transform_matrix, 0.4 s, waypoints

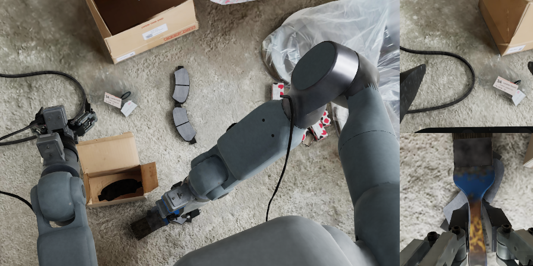R 233 53 34, -5 34 -94, 99 12 0, 16. L 539 201 225, 80 -15 -59, -17 -99 2, 101. Camera 108 32 1445, 20 -8 -98, -36 -93 0
right matrix: -0.112 0.993 -0.047 0.233 0.931 0.122 0.345 0.053 0.348 -0.005 -0.937 0.034; gripper: 0.016
left matrix: 0.579 -0.172 0.797 0.539 -0.089 -0.985 -0.148 0.201 0.810 0.015 -0.586 0.225; gripper: 0.101

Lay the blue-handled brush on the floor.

right matrix: -0.111 0.993 -0.046 0.233 0.931 0.120 0.344 0.050 0.347 -0.005 -0.938 0.050; gripper: 0.000
